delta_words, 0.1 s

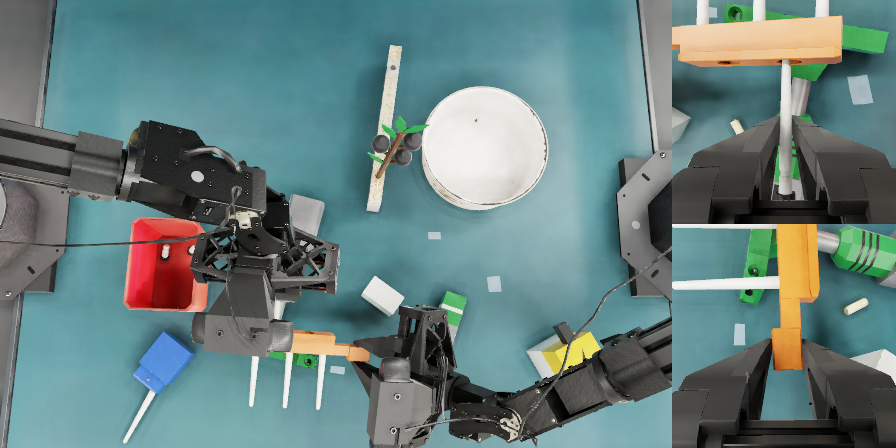R 30 724 -11, -70 66 27, 14 -24 96, 18. L -69 694 62, 3 95 -32, -99 7 9, 5. Camera 791, 0 98 20, 100 0 0

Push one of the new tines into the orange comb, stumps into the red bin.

R away 2 tipaway 0 close 14 L left 3 down 5 near 2 tipleft 1 close 5
